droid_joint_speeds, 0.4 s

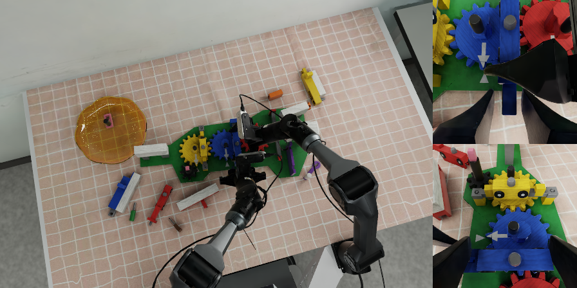R joints 15 126 -84 62 50 -108, 431 -41 66, 12 72 -68, 98 -17 -1, 92. L joints -52 119 -80 35 36 -69, 348 -37 46, 50 -8 -86, -16 -99 0, 32. Camera 167 97 1180, 25 -7 -97, -27 -96 0

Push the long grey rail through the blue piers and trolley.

[-0.01, -0.02, 0.00, -0.01, 0.01, 0.01, 0.10, -0.05, -0.17, 0.05, -0.06, 0.14, 0.09, 0.66]
